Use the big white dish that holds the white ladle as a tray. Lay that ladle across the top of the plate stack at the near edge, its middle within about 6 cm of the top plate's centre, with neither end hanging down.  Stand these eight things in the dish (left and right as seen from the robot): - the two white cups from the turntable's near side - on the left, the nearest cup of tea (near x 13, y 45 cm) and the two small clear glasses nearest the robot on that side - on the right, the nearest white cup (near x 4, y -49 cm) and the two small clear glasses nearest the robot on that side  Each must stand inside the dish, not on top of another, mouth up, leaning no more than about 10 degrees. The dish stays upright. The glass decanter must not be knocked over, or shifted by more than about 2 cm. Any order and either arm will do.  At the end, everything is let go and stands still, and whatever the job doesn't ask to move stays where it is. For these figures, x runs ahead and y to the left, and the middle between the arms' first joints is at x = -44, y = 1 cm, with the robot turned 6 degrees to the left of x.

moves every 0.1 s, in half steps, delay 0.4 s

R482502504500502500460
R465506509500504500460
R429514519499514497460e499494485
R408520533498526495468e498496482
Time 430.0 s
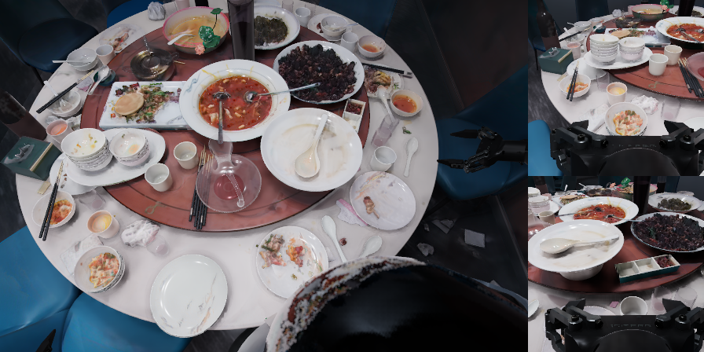C561 R612666363433558547558500582103e646641241 L383664254494557582600502506104e448635127

R387530532494534494480
R380530538493540495491
R369524540495540496500e535408544
R370542539488546492500e538398596
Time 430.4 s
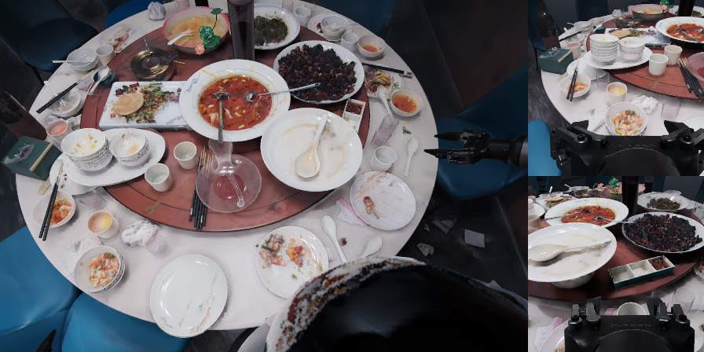C561 R602669369441559555569500573051e646640240 L383664254494557582600502506104e448635127

R360546531481550489500e525418655
R350544527475556487500e506410721
R349538512471560487500e479394768
R349538495465566485500e436368804
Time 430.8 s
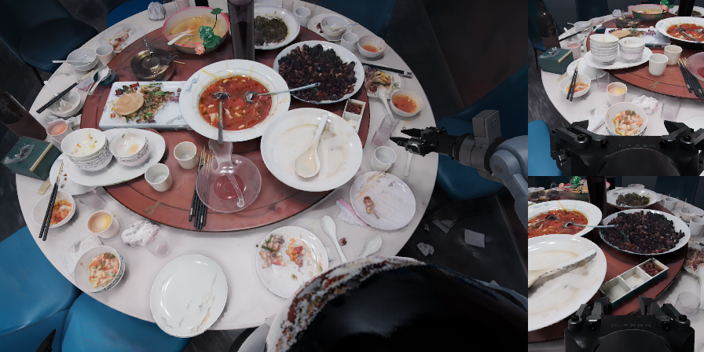C561 R584672379459561568586500551042e648634247 L383664254494557582600502506104e448635127

R353538467463572485500e390352815
R351542441464574487500e339352810
R367534419471568487500e306360764
R393512424483558488500e297378695
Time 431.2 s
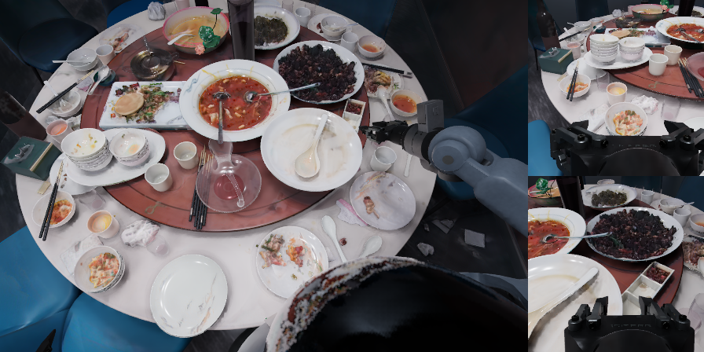C561 R564671388478565573596503527042e645620277 L383664254494557582600502506104e448635127

R429500456494536494500e349418608
R455494484501520498500
R485496499503512499500
R491498501
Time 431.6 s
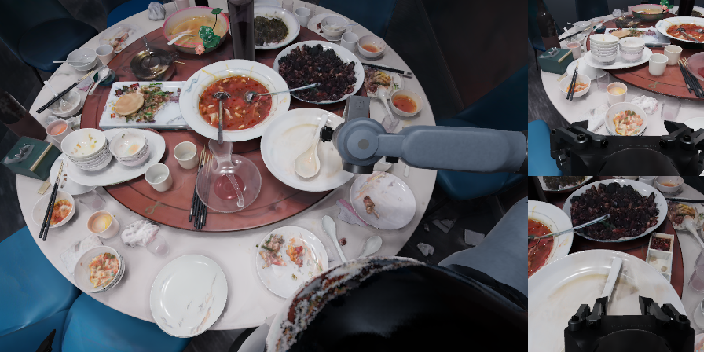C561 R539676377511577563598500482042e623599317 L383664254494557582600502506104e448635127

hold
hold
hold
R503512510
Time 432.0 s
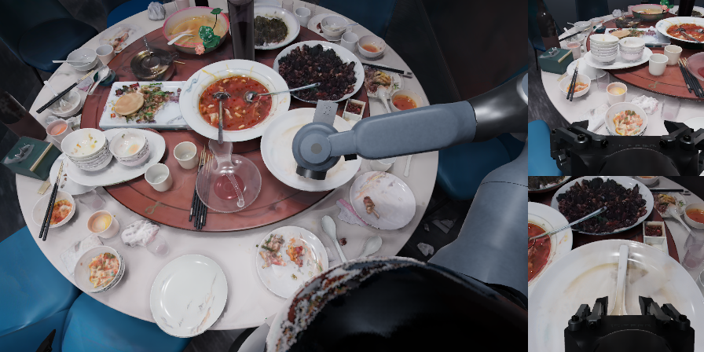C561 R533676375518577562596500473042e606591329 L383664254494557582600502506104e448635127

R506524519
R511544534
R514556545498500499500e487492506
R515554541e483488505
R514538539
R508530531
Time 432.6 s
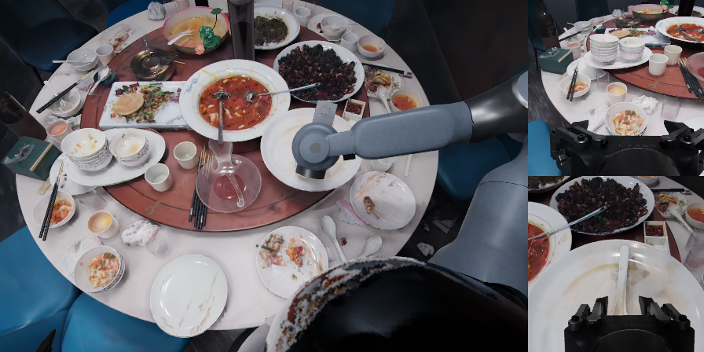C561 R534680379517576562597500474042e605591329 L383664254494557582600502506104e448635127

R510528520
R505514510501500498460
R503506503499500497460
R500500500500498500470
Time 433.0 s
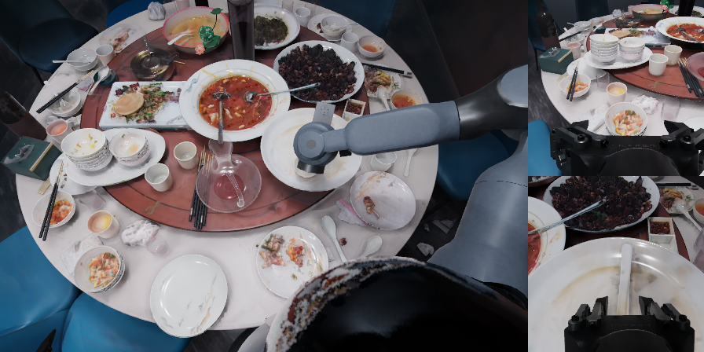C561 R536689387517577562596500473042e603592330 L383664254494557582600502506104e448635127

R502500501500500500485
R500500500500500500485
R500500500500500500485
R498484499
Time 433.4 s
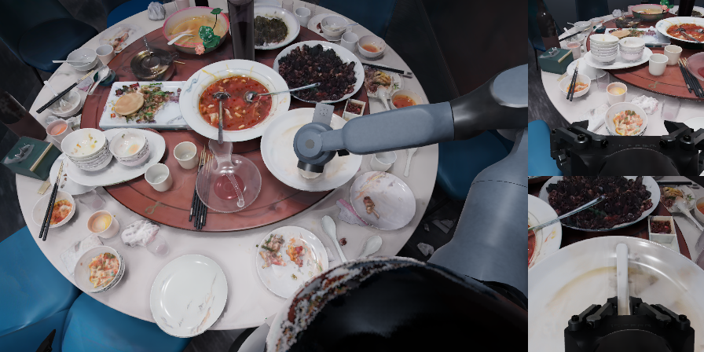C561 R536691388518577562596499474016e603593331 L383664254494557582600502506104e448635127

R497468497500498500490
R483446494500490500490
R472434488501484503490e513464481
R453426477501476503490e514460478
R442424467502466501490
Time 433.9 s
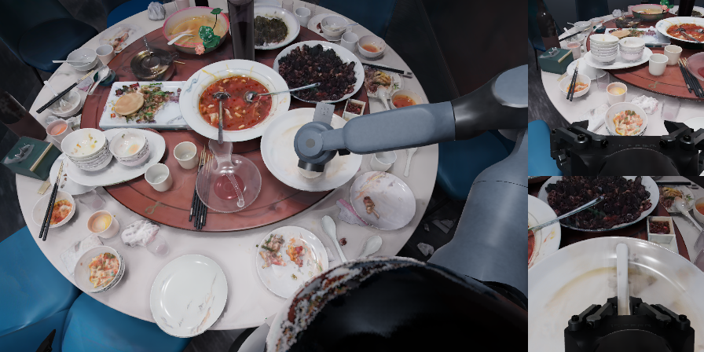C561 R537689388518577561597498474016e604591330 L383664254494557582600502506104e448635127

R425422454502458501490
R413422446501452503490
R406424441501448503490
R411428439501450503490
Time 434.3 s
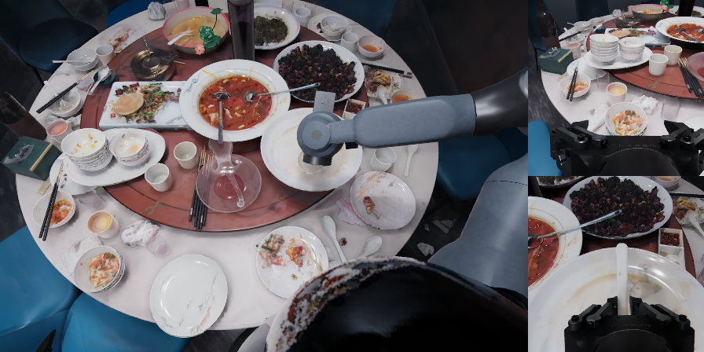C561 R529675383508577563600498491016e607585326 L383664254494557582600502506104e448635127

R409428434501450503490
R408426431502450501490
R407430427504450501490
R406436424503452503490
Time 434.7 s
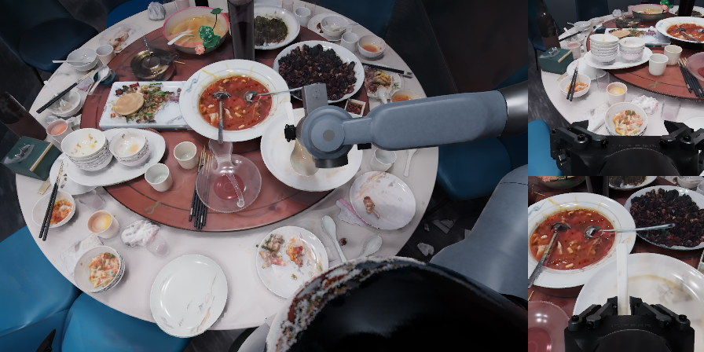C561 R511661372485577561597499526016e610581322 L383664254494557582600502506104e448635127

R408452418501454503490
R405462415502454501490
R406490411502458501490
R406508411502462501490
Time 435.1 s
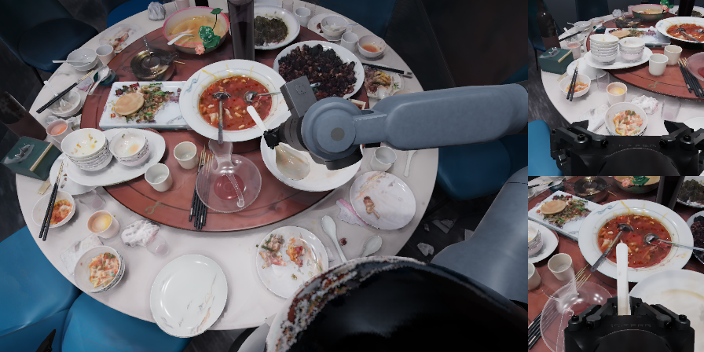C561 R492648357463577552581499558016e608576321 L383664254494557582600502506104e448635127

R415540410500468500490
R419554412500472500490
R428572411498474499490
R431576414500476500490
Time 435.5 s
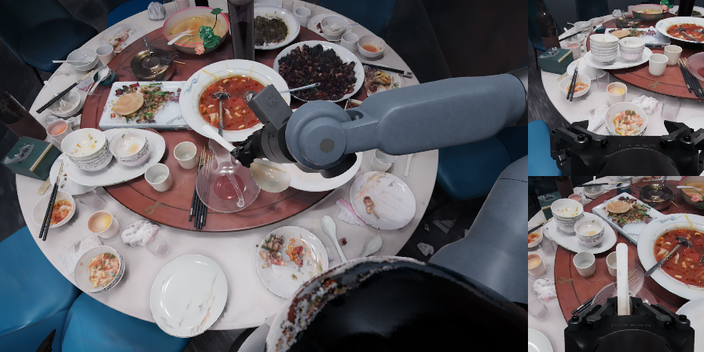C561 R473646339449577539560499580016e599572324 L383664254494557582600502506104e448635127

R439586415498478499490
R442590413498478499490
R447590415499480497490
R447590415499482497490
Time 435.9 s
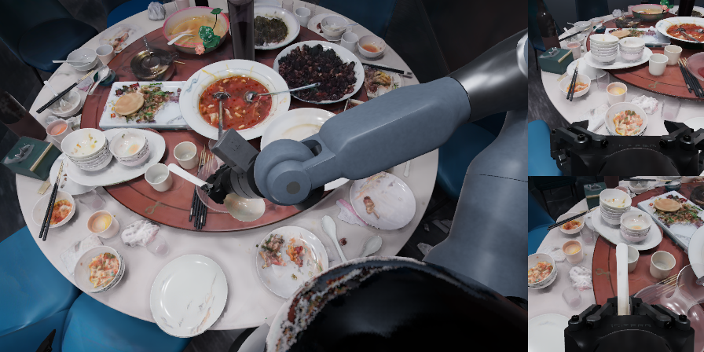C561 R457658322442576530544498590016e580572330 L383664254494557582600502506104e448635127

R450590419500482500490
R453590417500482500490
R457594419498482499490
R459594419498482499490e418602505
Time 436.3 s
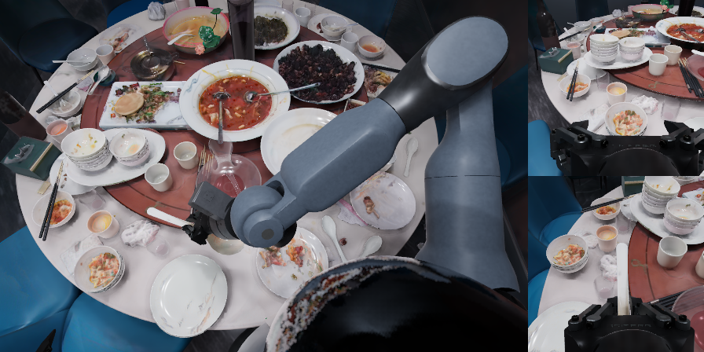C561 R445676305439576521531499595016e558579335 L383664254494557582600502506104e448635127

R467596431498486499490e437616505
R470594436498488499490
R482572462500492500490
R491552484e499582504
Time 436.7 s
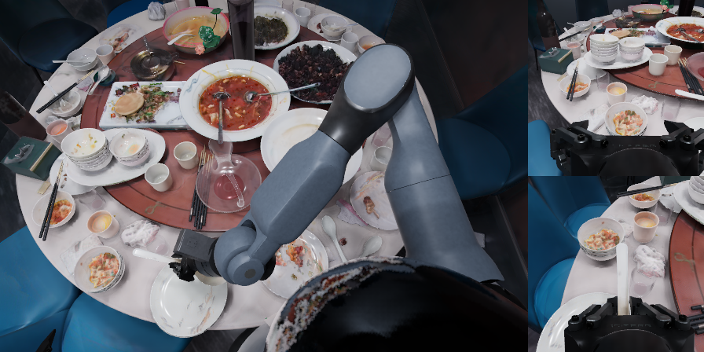C561 R436695288436576513517498599016e538592336 L383664254494557582600502506104e448635127

R496526499e516564510
R499510496
R494494498
R496496501
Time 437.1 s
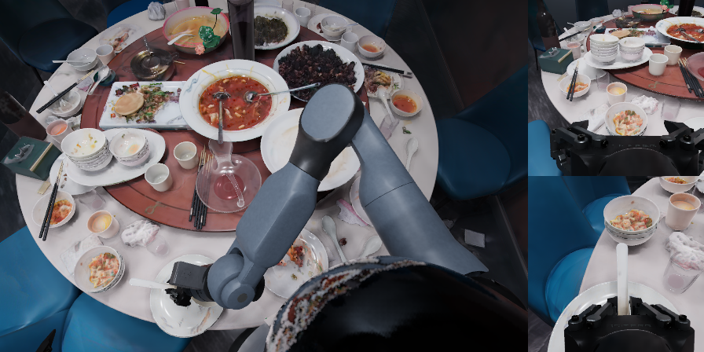C561 R432710279435576509510497599016e529607335 L383664254494557582600502506104e448635127

R496498499
R496498499
hold
hold
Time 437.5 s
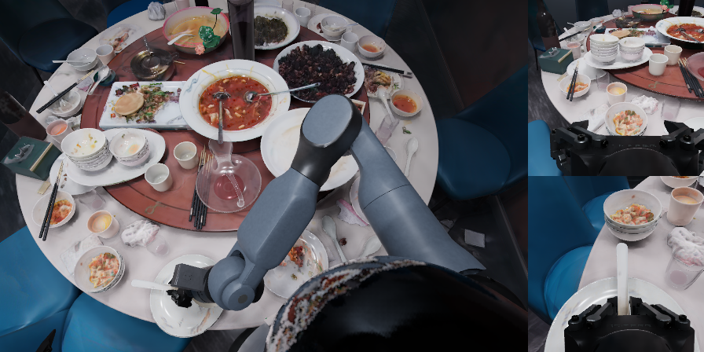C561 R431711279435576508511499599016e531614336 L383664254494557582600502506104e448635127

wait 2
R499516497 L507508511500500500472
R499532497498500499490 L515518522500502500472
R503538499e512550502 L533534546496512499480e461458503
R501532503e518552504 L542544562494520500495e431440509
R502518501498502499523 L556562571487530500500
R502504501500500500523 L560566576485536499500
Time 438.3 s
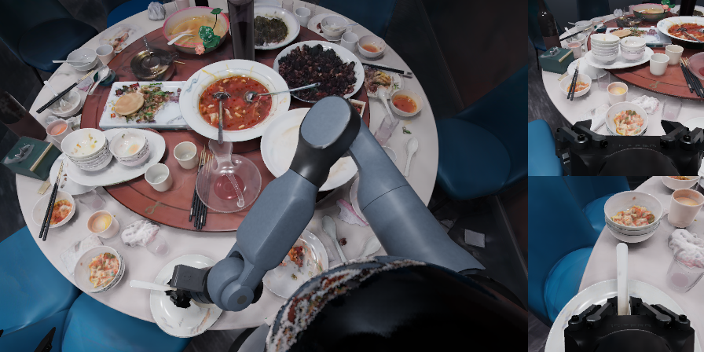C561 R431714278435576508511499599016e531616336 L384666256494558582600502506081e445633128

R501500503500500500519 L557566580485536501500
R501502503500500500505e510514501 L553568578487534502500e380458574
Re510516501 L555566577487534502500e383456590
R504502501 L554570574486534504500
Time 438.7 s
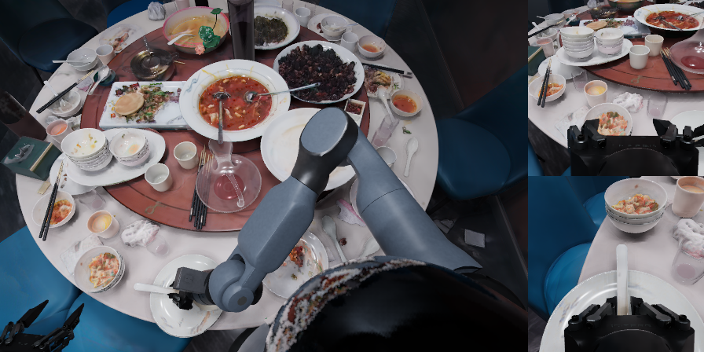C561 R431717278435576507511499599033e532623336 L395677271510563577599502485076e429626134

R503484503 L547562570488530504500
R504468506501502498500 L542558562489526502500
R514446514499506496500 L529542544493518502500
R526434522499508496500 L515530529495512502500
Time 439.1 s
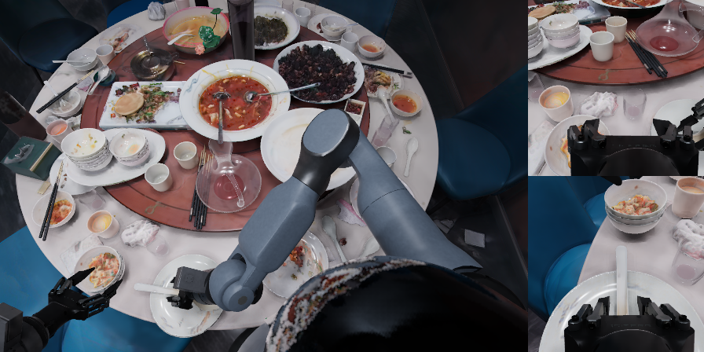C561 R431718278435576507511500599037e533623337 L407690287527570566592502461076e406619151

R543428545498516493538e557472520 L506516513496506501500
R562430558498522489538e569472520 L501506504
R573436570498526489527
R578440574496526488508
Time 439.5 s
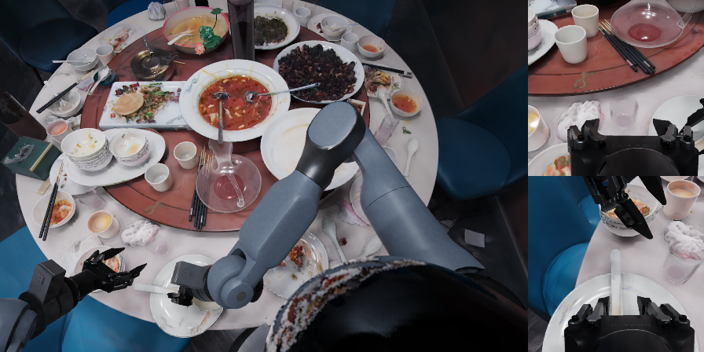C561 R434709282438578510516500599037e538618338 L413698297535574558585501447076e394615167

R584448581496528486500
R582452586496528488500
R584458585495528490500
R585460590495528490500
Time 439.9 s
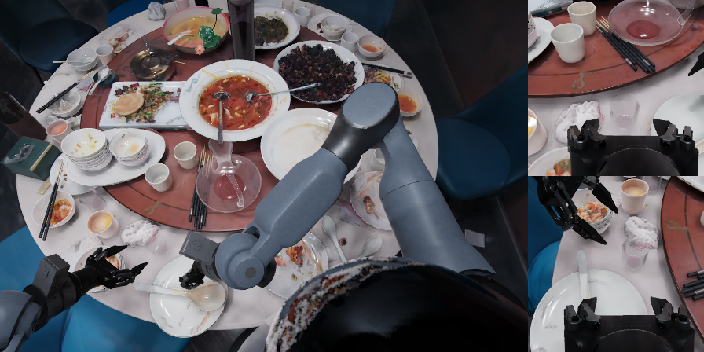C561 R450697296450585518535500594075e552610341 L413699298535574557585501447076e392615170

R586462588496526492500
R586464592498526495500
R590468587498526495500e606468470
R590470587497526497500e602470464
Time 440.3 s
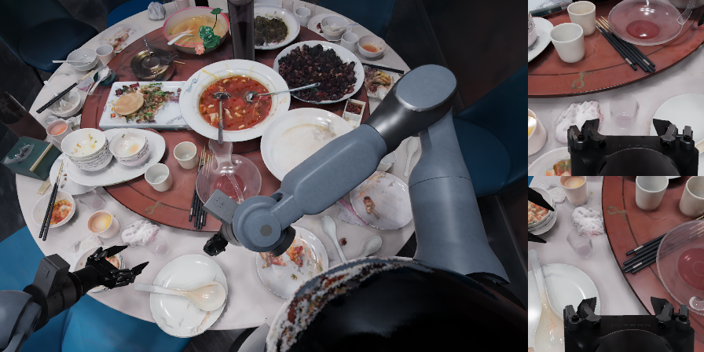C561 R468689314463590524554500584075e572602341 L413699298535575557585501447076e392615170

R594476589499526497500
R596480589500528500500
R599482586504528501500
R602484583506528502500
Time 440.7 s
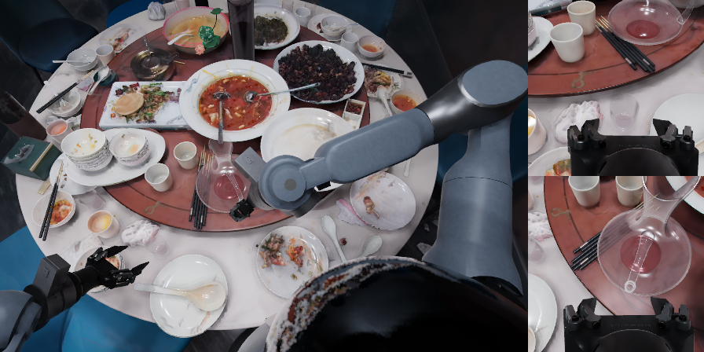C561 R486682332471592527569500572075e593598336 L413699298535575557585500447076e392615170

R604488577508528503500e590510437
R607492576509528505500e584512432
R608492572511528506500
R611494569511528504500
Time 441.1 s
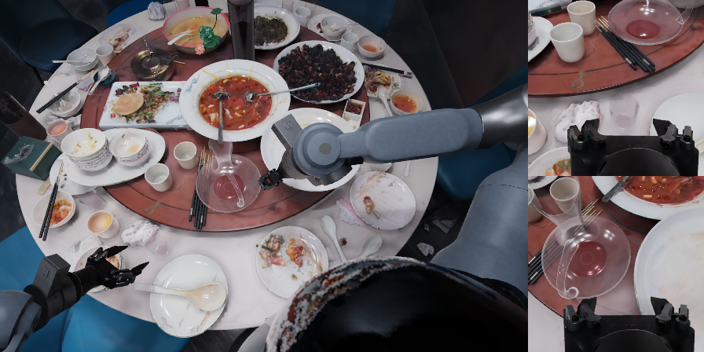C561 R506678350477591534583500556075e613598325 L413699298535575557585500447076e392615170

R611498563513526505500
R615500560513526505500
R617502554514524503500
R619502553516520503500
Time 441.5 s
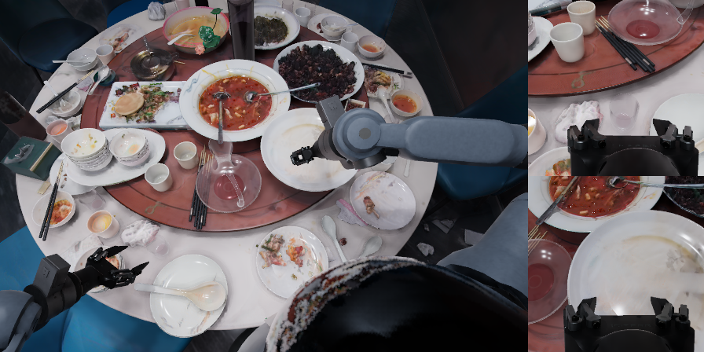C561 R528676365482587545593500538075e630603311 L413699298535575557585500447076e392615170

R621512547514518503500
R626520545513518500500
R623534542513514500500
R624546540511512500500
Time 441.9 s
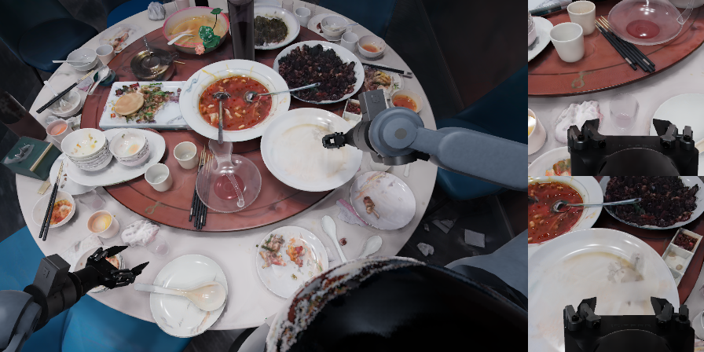C561 R551674378487580558598500522075e642612294 L413699298535575557585500447076e392615170

R620566534507510498500
R615574535504510499500
R603584526503508499500
R593584525503506497500
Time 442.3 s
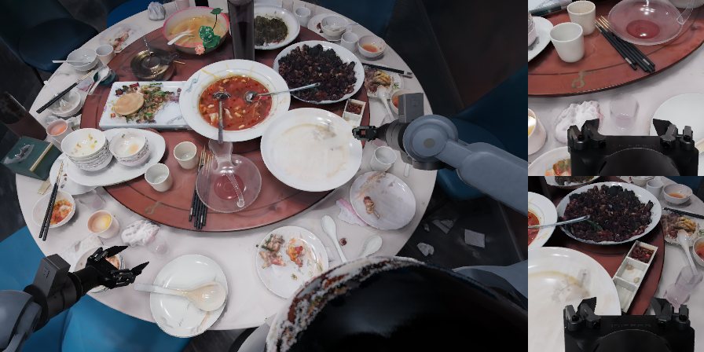C561 R575679388492573568599500512075e648619278 L413699298535575557585500447076e392615170

R567570513e502480501
R552552508e500482506
R527526503
R516512497
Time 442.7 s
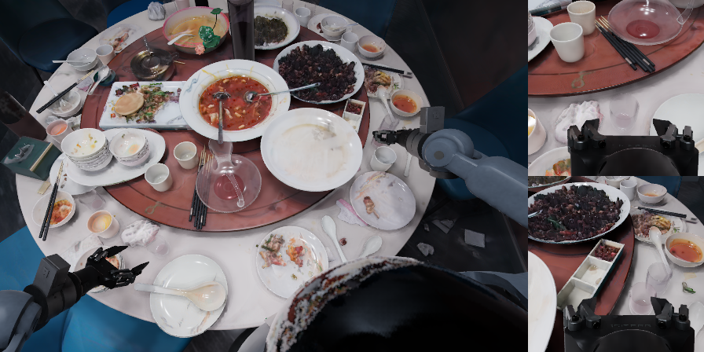C561 R593693395494569572600501508075e650620270 L413699298535575557585500447076e392615170

R506506496
R506504496
R506504496
R506504496
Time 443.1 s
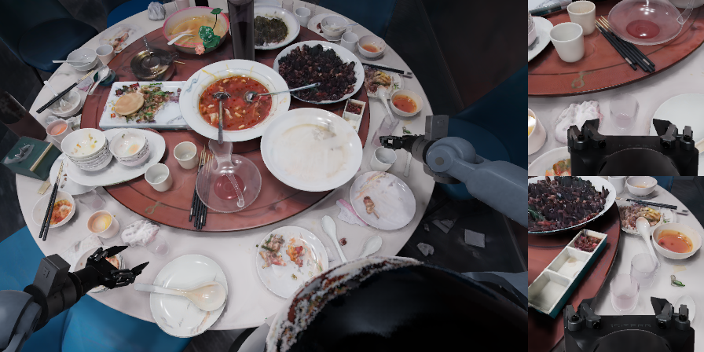C561 R599699397495570572600500507075e650618271 L413699298535575557585500447076e392615170

R505504498
R504502499
hold
hold
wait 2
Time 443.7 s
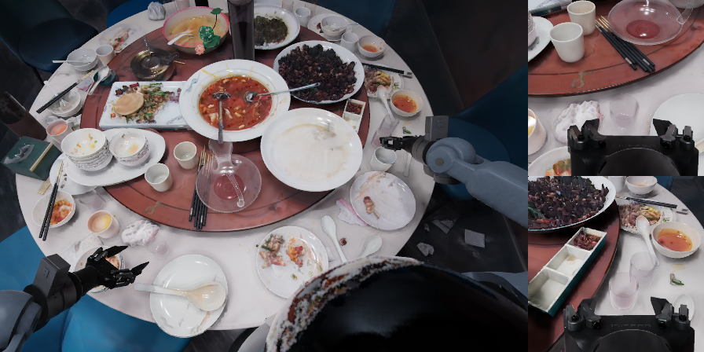C561 R599700396495570571600499507075e650618271 L413699298535575557585500447076e391615171

L506510508
L511522517
L522540529
L527552537
L527552533
L520544528
L513532524
L510524519
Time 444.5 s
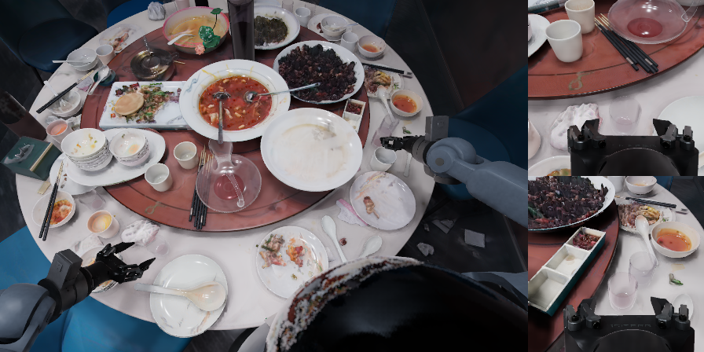C561 R600700396495570571600499507075e650618271 L418706304535574557585500447076e389614178

L503514510502498501461
L499504502502498501461
L500500500500500500472
L500498500500500500483
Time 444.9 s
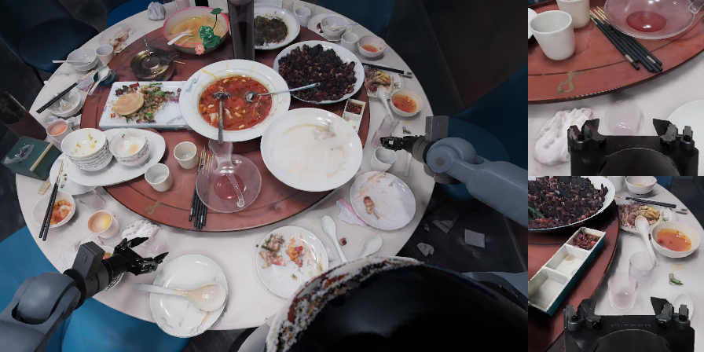C561 R600700396495570571600499507075e650618271 L421713309535575556585500447076e386614186

L500498500500500500483
L500498500500500500483
L502482501
L504466501
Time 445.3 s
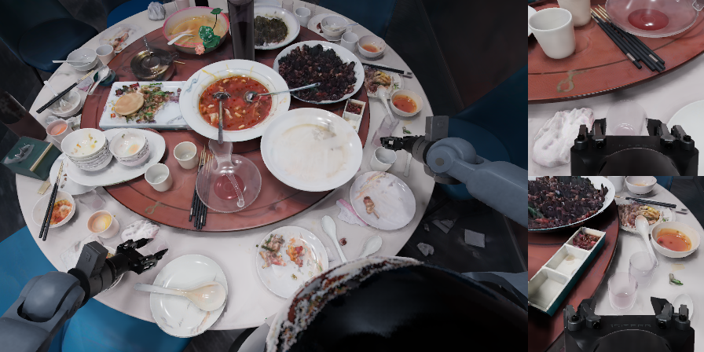C561 R600700396495570571600499507075e650618271 L421714309535575557585501447055e385614187

L513444511
L522434514504502501490
L546426521504504499490
L562424524503506499490
L585422530502508501490
L600422536504510501490
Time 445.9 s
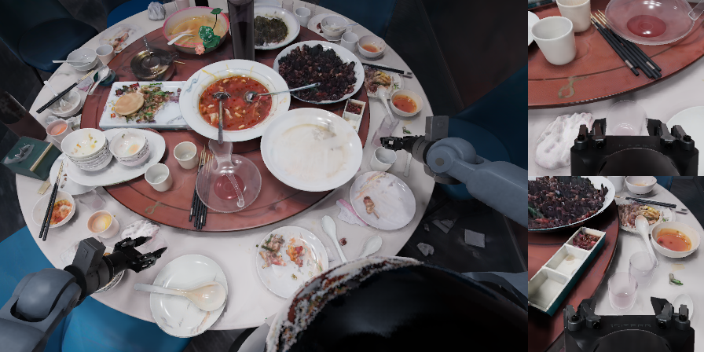C561 R600700396495570571600499507075e650618271 L423706309535575556585501447055e386613186

L613422529504512501490
L610424524502510501490
L613426523502510501490
L611428522504508501490e498450578
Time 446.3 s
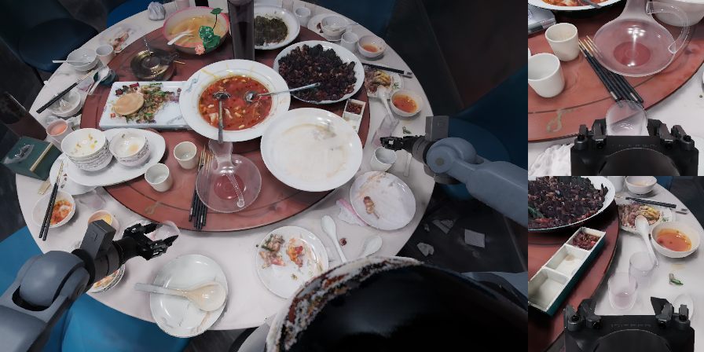C561 R600700396495570571600499507075e650618271 L438692315537575555583500444055e385611190

L613436529504506501490e504436597
L612444538503506503490
L608458553
L606464565502500501490
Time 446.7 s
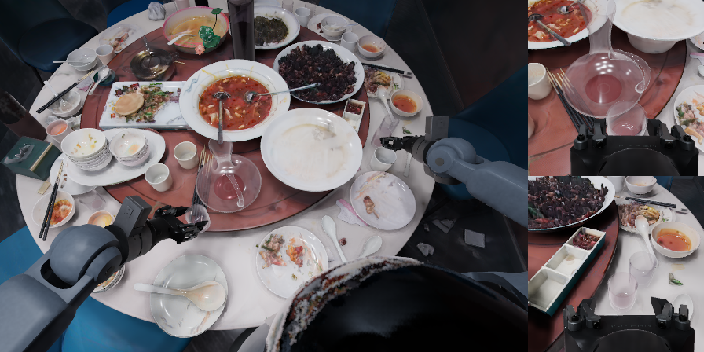C561 R600700396495570571600499507075e650618271 L461677320540575553580499440055e384605205

L596476581e557428639
L593484590e572424632
L571490606
L566492613
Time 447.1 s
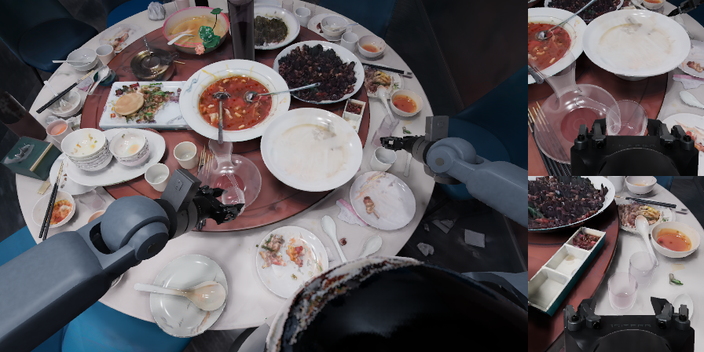C561 R600700396495570571600499507075e650618271 L484669329540575552579500439055e389594229

L558492623503502499490e580472596
L551494626503508499490e584472585
L528488637504510501490
L520482641504512501490
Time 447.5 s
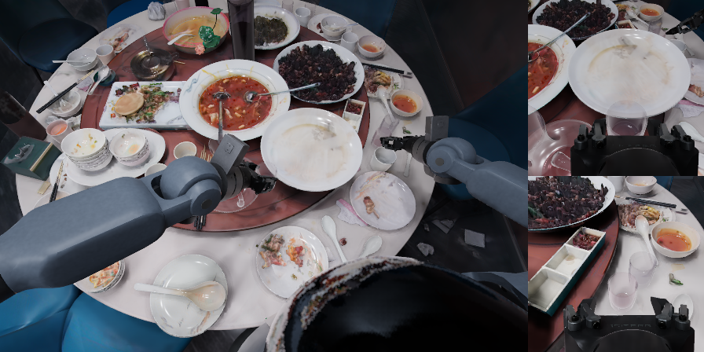C561 R600700396495570571600499507075e650618271 L502668347540575552579500438055e402584255

L513476632503512499490
L508468622503512499490e580498556
L498472595502508501490e567492539
L494472572504504501490
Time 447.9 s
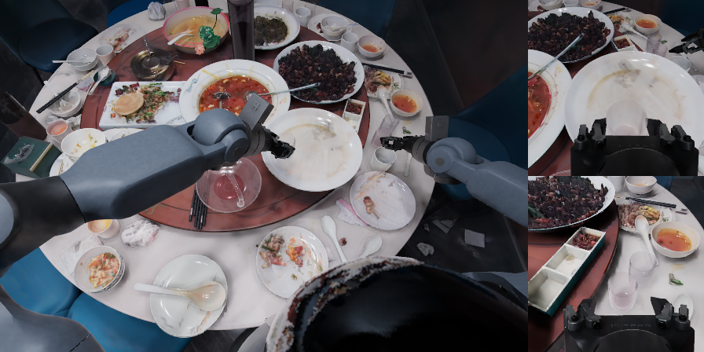C561 R600700396495570571600499507075e650618271 L512667371546575547571500430055e418582272

L493480538
L495492515
hold
hold
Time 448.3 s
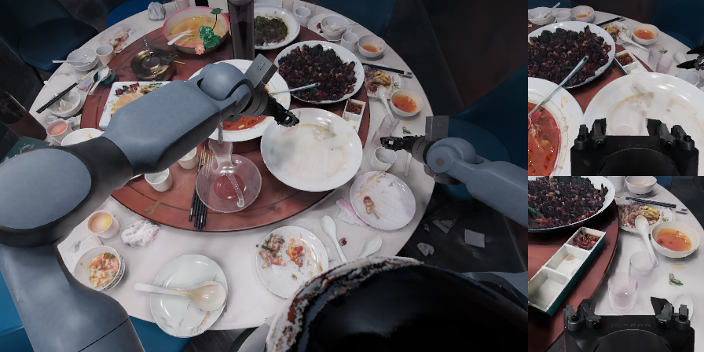C561 R600700396495570571600499507075e650618271 L515662389550575543565500424055e430583281

R499510510 L501518503
R499520521 L502536501
R498540535 L503558499
R500554547500502500500 L504568499
R504552544 L505572498
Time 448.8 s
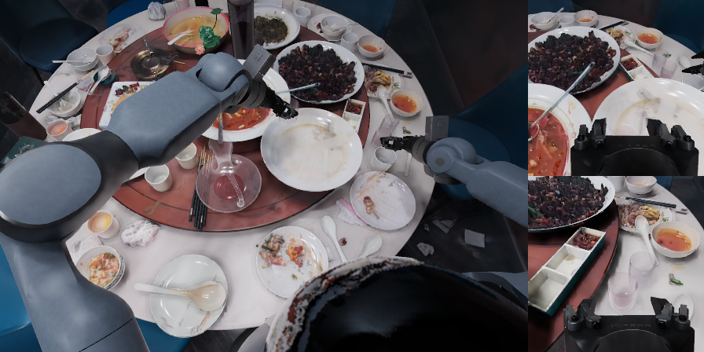C561 R600700397496570571600499507075e649618273 L514662391550574544566501425055e432584282

R506546538 L505568498
R504534529 L502546501
R503526522 L502530501
R503516510498502499462 L501508504503500499514e493518502
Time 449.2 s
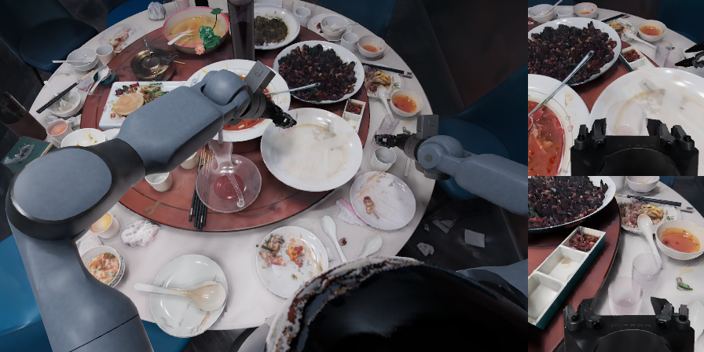C561 R598709406495569572600500507075e647615284 L515675390550575544566501424055e432589284

R504508501500500500462 L501502503502500501510e494514500
R503502499500500500473 L499498502500498500507
R503504499498500499485
R501502498498500499484
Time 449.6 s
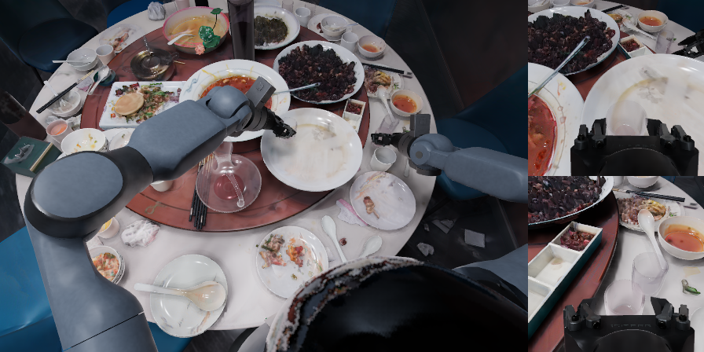C561 R599714410496570571600500506065e644613292 L515682390550575544565501424056e432594285

R501502498500500500484
R501486498 L498482499
R501470498 L494466498
R495444502 L479444499503494497500
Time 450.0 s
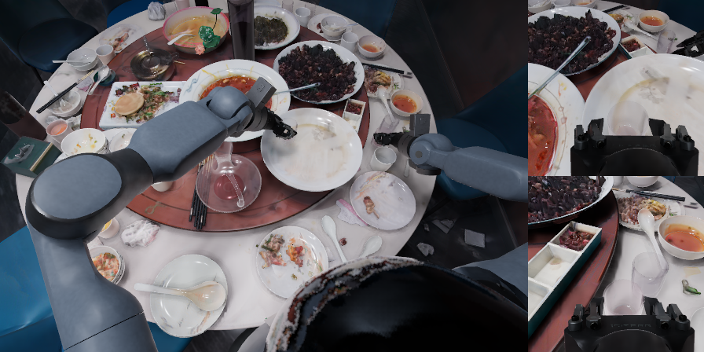C561 R599714411496570571600500506054e644613291 L515682391550575544566501425064e431595285

R489426507 L465434498503488497500
R483408511 L433436491506478496531
R479398512504494501490 L415436487508472494531
R454406522504480501490 L395448480506468496521
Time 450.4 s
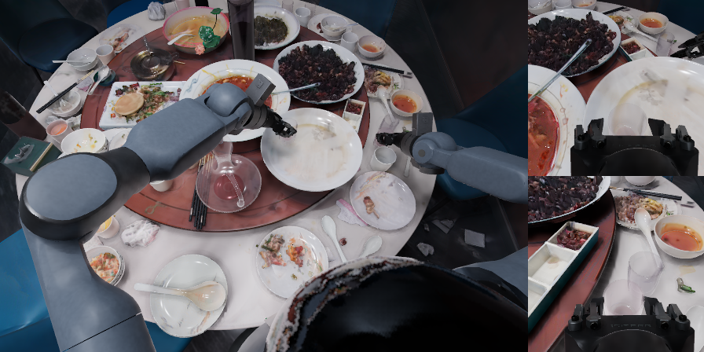C561 R600710409497571570600499506054e645614288 L513676390550574546567500426064e428592282

R439424529503468503490 L394452477506466496506
R435444528503460503490 L390454474505466498500
R443458524502456501490 L393452473504468499500e459456430
R457466506502454501490 L394450471502470501500e472448430
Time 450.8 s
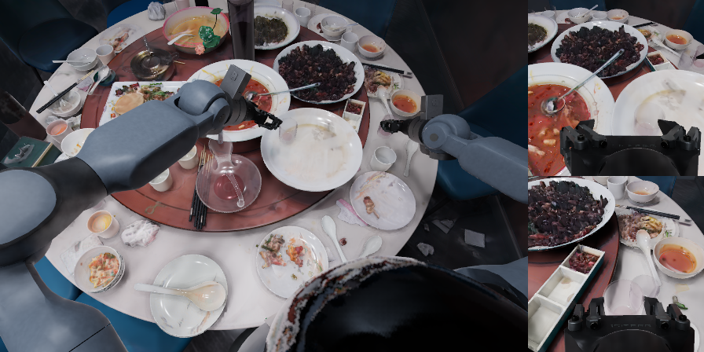C561 R596693411492571570599499512054e647616284 L495664389541570558581501442093e416587272

R472462496502454501490 L384454469499470502500
R485464482502454501490 L381470460497470501500
R490456475502454501490 L386480451497472501500
R482448474502456501490 L395506437497476501500e472480424
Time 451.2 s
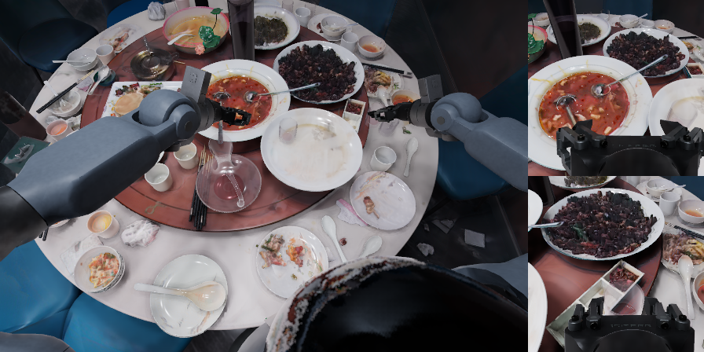C561 R582685413468570563589500545054e646616285 L471654384526568569593501464094e405582257

R470442477504456501490 L400524430497480501500e471488422
R436436488504456501490 L406544424497484501500
R414432497502458501490 L412552424500484500500
R387438502502462501490 L420564421500486500500
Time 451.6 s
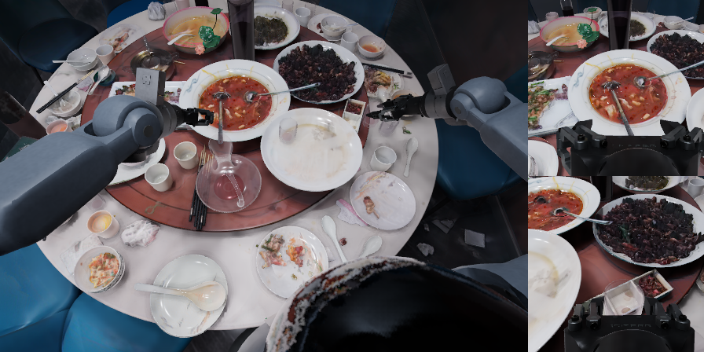C561 R579678407449571548568500573054e645615287 L447650375511569572599500485094e398578242

R382448503504468501490 L426568421502488501500
R377466493501472503490 L427570419502488501500
R376476486501474503490 L430574418500488500500
R384488480500476500490 L429572420501486498500
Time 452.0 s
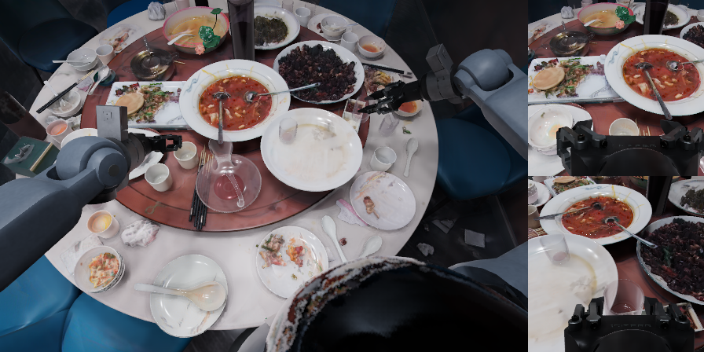C561 R562667404436571531543500590054e641611296 L427661360502569572600501497094e391582226

R391494478501478498490 L427572419501486498500
R420494486500484500490 L425570418500486500500
R446494491500488500490 L427568419501484498500
R477496498 L426566421501484498500
